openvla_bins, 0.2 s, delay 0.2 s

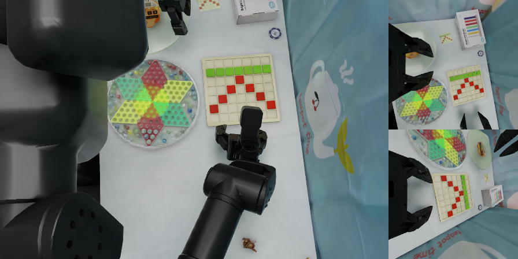R 130 -5 1071, 5 -37 93, 99 11 0, 76. L -23 -298 1042, 20 24 95, -13 97 -22, 49. Camera 1092, 0 -22 -98

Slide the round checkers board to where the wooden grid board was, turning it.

108 131 125 130 133 155 139 128 128 128 128 128 128 134
